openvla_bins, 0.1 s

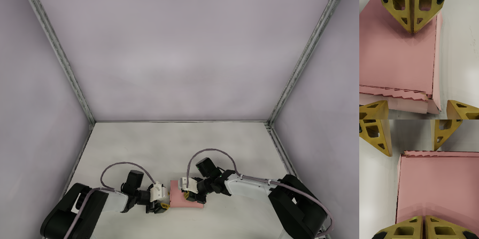R 30 338 801, -66 53 53, -1 -72 70, 0. L -55 359 802, 86 28 43, 11 72 -69, 45. Camera 861, 1 -70 -71

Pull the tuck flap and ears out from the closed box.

128 128 128 128 127 128 0 126 128 128 128 127 127 124
